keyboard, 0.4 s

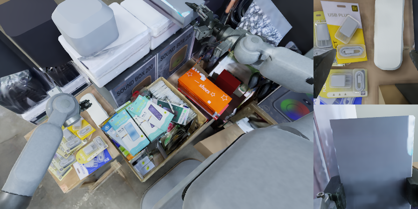R 121 541 644, -71 3 71, -1 -100 4, 57. L -365 809 303, -25 92 30, 77 0 64, 87. Camera 1051, 0 92 39, 100 0 0

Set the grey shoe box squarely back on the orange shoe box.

R> d76 r3 s69 x41
